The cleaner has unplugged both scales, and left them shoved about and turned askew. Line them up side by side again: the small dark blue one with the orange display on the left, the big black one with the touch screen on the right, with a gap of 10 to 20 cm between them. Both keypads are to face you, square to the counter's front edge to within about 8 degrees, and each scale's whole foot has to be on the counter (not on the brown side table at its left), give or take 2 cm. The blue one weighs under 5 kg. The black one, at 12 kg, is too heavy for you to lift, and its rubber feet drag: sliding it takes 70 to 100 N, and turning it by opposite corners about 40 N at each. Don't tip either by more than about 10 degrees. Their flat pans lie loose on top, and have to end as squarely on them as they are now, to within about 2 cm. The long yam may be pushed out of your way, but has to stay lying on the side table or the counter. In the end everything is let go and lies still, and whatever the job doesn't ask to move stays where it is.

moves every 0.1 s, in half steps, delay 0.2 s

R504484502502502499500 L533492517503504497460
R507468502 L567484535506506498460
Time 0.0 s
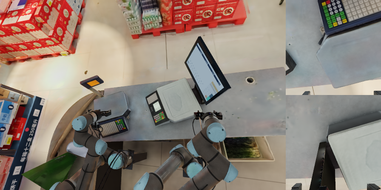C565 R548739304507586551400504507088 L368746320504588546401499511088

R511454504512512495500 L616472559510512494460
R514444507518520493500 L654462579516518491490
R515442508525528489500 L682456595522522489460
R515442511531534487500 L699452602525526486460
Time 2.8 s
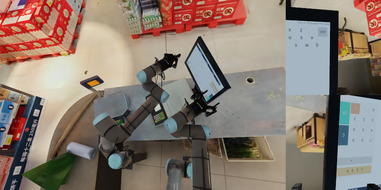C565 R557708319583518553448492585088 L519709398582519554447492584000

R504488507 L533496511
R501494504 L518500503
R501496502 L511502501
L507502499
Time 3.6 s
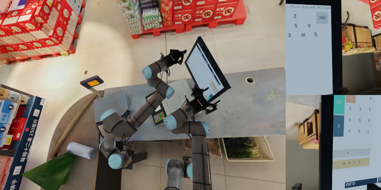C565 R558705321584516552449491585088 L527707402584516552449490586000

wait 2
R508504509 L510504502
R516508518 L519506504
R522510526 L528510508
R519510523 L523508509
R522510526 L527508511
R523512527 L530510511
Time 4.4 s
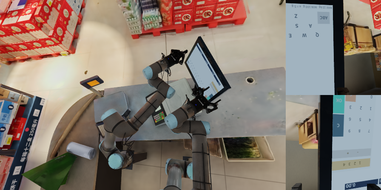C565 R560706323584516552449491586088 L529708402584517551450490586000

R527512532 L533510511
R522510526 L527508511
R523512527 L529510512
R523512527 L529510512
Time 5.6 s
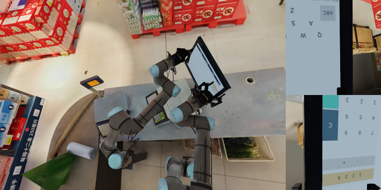C565 R568709332584516552449491586088 L539712406584517551450490586000

R506504510 L508504509
R505504509 L508502509
R506504508 L508502509
R506502508 L505502509
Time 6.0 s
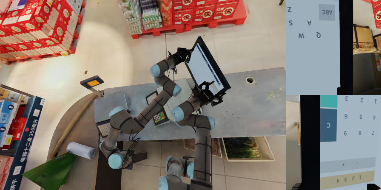C565 R569710333584516552449491586088 L540712407584517551450490586000

R508502506 L505500509
R508500506500500503500 L505502509
R510502505 L506504510498498501500
R511502504 L506504510
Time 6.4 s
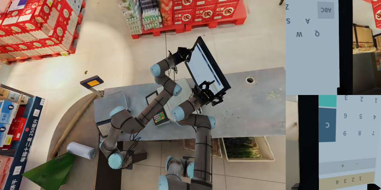C565 R569710334584516552449491586088 L541712408584516551450490586000

R511502504 L506504510
R513502502 L506506510
R513502502498498501500 L508506509
R514502501 L509506511497498503500
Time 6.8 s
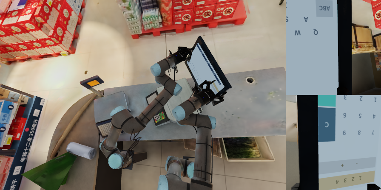C565 R570710334584517552449490585088 L541711408584516552449490586000

R513502502 L511508509
R513502502 L509510508
R511502501498498501500 L512510508
R513504502 L515510508
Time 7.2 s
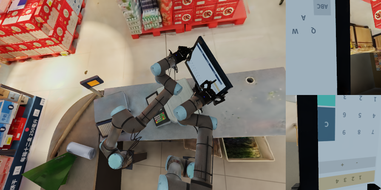C565 R572710334583517553448490585088 L541711409584516552449490585000

R511504501 L515510508495498504500
R511504501 L514512507
R514504501498500504500 L516512507
R514504501 L517514504
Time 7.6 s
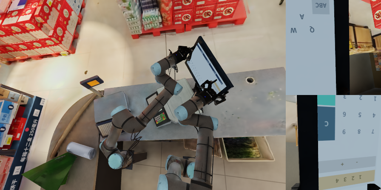C565 R572709335583517553448490585088 L541710409584517552449490585000

R511504501 L515514503
R513504500 L515512506
R513504500 L515512506
R510504502 L512512505
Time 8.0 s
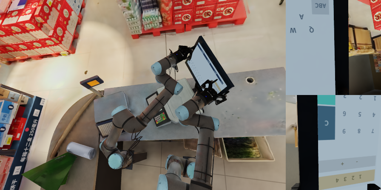C565 R573709335582518554447489584088 L542711410583518553448490585000

R510504505 L512512505
R510504505 L511512504498500504500
R508504506 L511512504
R508504506498498501500 L511512504
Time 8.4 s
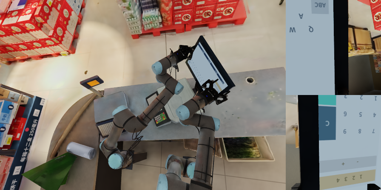C565 R574709335583519553448489585088 L543710410583518553448491585000

R508504506 L510512502
R510504505 L510512502
R508504504 L508512504
R505504503 L507512502
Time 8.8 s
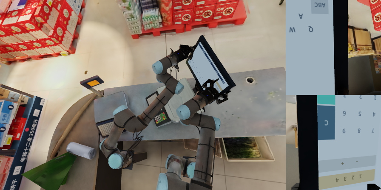C565 R575709336582519554448489584088 L544710411583519553448490585000

R504506502 L507512502
R503506500 L506512500
R503506500 L506512500
R502506499 L506512500
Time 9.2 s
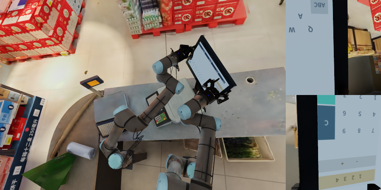C565 R576709336582519554447489584088 L544710411583519553448490585000

R502506499 L506512500
R502504499 L506512500
R502504499 L506512500
R500504500 L506512500
R500504500 L506512500
R500504500 L506512500
R500504500 L506512500
R500504500 L506512500
R503504503 L505514503
R504502507 L507514505
R506500510496500501500 L506514508497500503500
R507498515 L506514510
R509498516496498501500 L506514510494498502500
R511498517496496501500 L503514510494498502500
R516500515497494503500 L502512509494496502500
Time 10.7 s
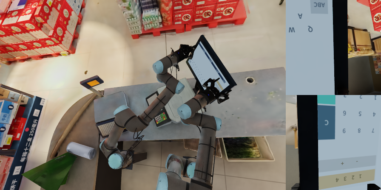C565 R576709337582520554447490584088 L545710411583519553448490585000

R520502514498492501500 L502510506496496501500
R523504515498488501500 L501508504496494501500
R527504514498488501500 L500506503496494501500
R529506515498486501500 L497506500496492501500
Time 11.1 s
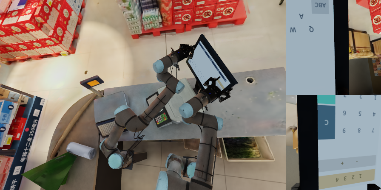C565 R578708338581521555445490583088 L544711412582521553447491584000

R531506515498484501500 L495506497496490501500
R530506517498484501500 L493506495494488500500
R531506518498482501500 L492506494494488500500
R537506521498478501500 L491508492494488500500
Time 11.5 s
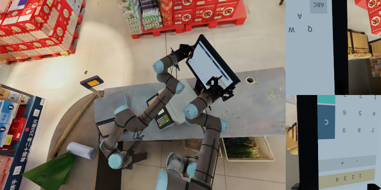C565 R581708340578521559442490581088 L544710412581521555446492584000

R537508521498478501500 L488508492493484498500
R532508520498480501500 L488508489494486500500
R530508519500480500500 L487510488493484498500
R527506522500480500500 L482512489492480499500
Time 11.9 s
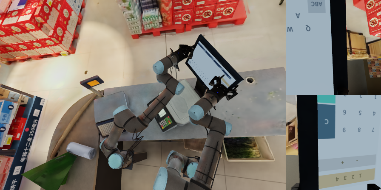C565 R585708342573521565436490576088 L543710412580521556444493583000

R527506522500480500500 L481512487490478498500
R527508522498482501500 L484512485492480499500
R527508522498482501500 L481514484490478498500
R527508522498482501500 L484514485493482498500
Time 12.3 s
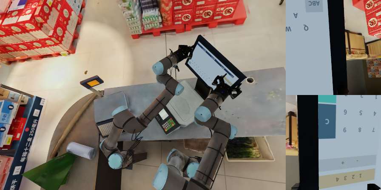C565 R588708344568521570430490571088 L542710411579521558442494581000

R528508524498482501500 L488512486493486498500
R533510530498478501500 L491510489494488500500
R538510536497474500500 L494508490494490500500
R535510536497476500500 L492508491496490498500
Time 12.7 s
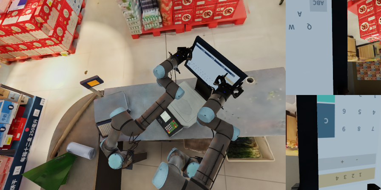C565 R590708345565520573427490567088 L539710409574522564435497576000

R529508531498478501500 L491508489494488500500
R526506531498480501500 L490508488496486498500
R525504529498480501500 L487510488496484498500
R523504530498480501500 L488510486495484497500
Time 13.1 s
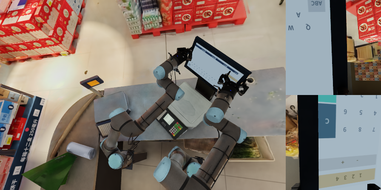C565 R595708349558521579421491560088 L538710408573522565434497575000

R522502529498480501500 L484510485495480497500
R520502530498480501500 L481512484493478495500
R517502530498480501500 L480514483492474496500
R520502530498482501500 L480514480492476496500
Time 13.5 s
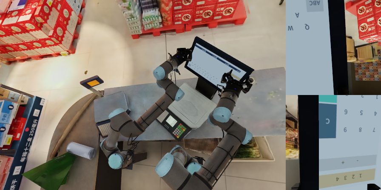C565 R598708352551521583416491554088 L538710408573522565434498575000

R524502535500480500500 L479514478492474496500
R526504533500480500500 L485512479493478495500
R521504534500480500500 L482514479493478495500
R525504542500474500500 L479514478493474495500
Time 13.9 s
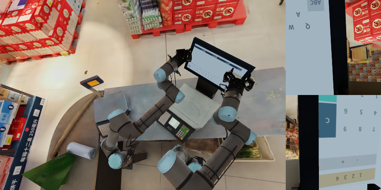C565 R600708354547521586414491549088 L537709406570522568431499572000

R526506541498476501500 L483512477493478495500
R529506549498472501500 L484512482495480497500
R532508559498466501500 L483514480495478497500
R530510554498470501500 L486510480495480497500
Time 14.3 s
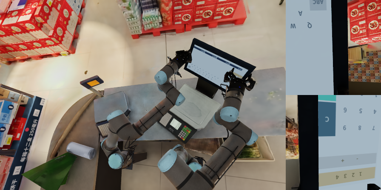C565 R601708355544521587412491546088 L535709405567522571427501568000

R522508544498474501500 L483512480495478497500
R523506552500470500500 L479514478493474495500
R520506548500472500500 L475516477492470494500
R519506541500476503500 L481514477493474495500
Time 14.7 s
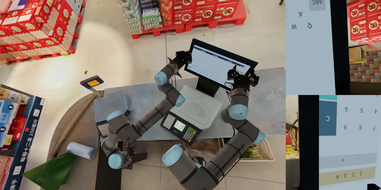C565 R604708360535521591408491537088 L535709403566521572426502568000

R519502547500474500500 L478516477492472494500
R517502548500472500500 L474518472492468494500
R518502555501468502500 L471518469491464492500
R520506551501470502500 L478514471495472494500
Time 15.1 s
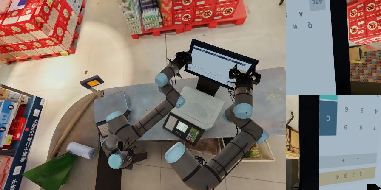C565 R606707363530521593406491533088 L535709402565521573425503566000

R518504558501466502500 L478516474495474494500
R518504568501460502500 L474516472495470494500
R521506571501460502500 L478514471496476495500
R518508561501462502500 L485510476497482497500
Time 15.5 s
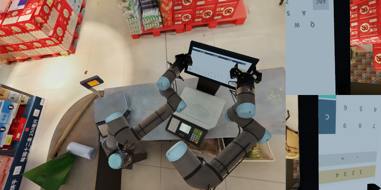C565 R607707364527521594405491529088 L533709399559521578420506559000

R516506568501458502500 L486510480497484497500
R512508558501464502500 L485508476499482496500
R508506546501472502500 L486508478499484496500
R503504534501478502500 L489508481500486497500
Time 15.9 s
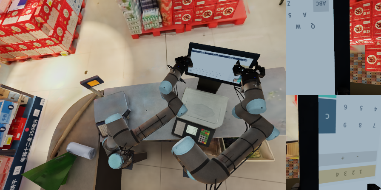C565 R609707370514520597402492516088 L532709396554521582416508554000

R501504526501480502500 L489508481500486497500
R500502518501486502500 L493506485500490497500
R500502516501486502500 L494504484502490499500
R502502512501488502500 L497504487502492499500
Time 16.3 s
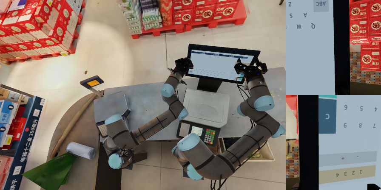C565 R610707374506520598401492508088 L531709393551520584414509550000

R502500509501492502500 L498502491500494500500
R501502504501494502500 L501502492
R500502500 L499502493501496502500
L499502493
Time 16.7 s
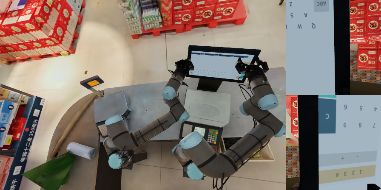C565 R611707375501519598400491503088 L531709391548519585413510548000

R499502496503496500500 L499502493
R498502494 L500504494
R496504493 L500504494
R496504493 L500504494
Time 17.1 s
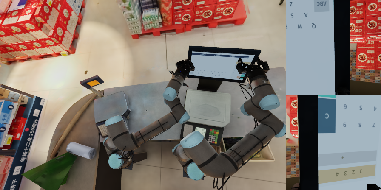C565 R612707375500519598400491502088 L532709389548518586412509547000

R496506493 L500504494503498500500
R496504493 L500506494
R499504493 L502506496
R500502494501500502500 L502508496
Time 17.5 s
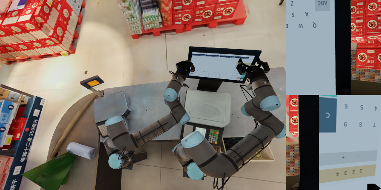C565 R612707374499518598400491501088 L532709388548518586412509547000

R500502494 L502508496
R502502493 L502508496
R502504493 L502510496
R503504495 L502510496
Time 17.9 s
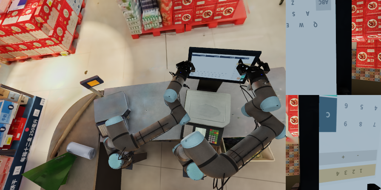C565 R612707373499517598400491501088 L532709387548517586412509547000

R500506494501500502500 L500510497501498502500
R500506494 L500510497
R499506493 L499510496
R500508494 L500510497501500502500
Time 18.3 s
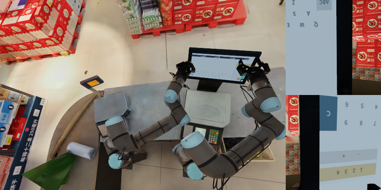C565 R612707373499517599400491500088 L532709387547517586412509547000

R500506494 L499510498
R500506497 L500508500
R502502499 L500506503
L500504503
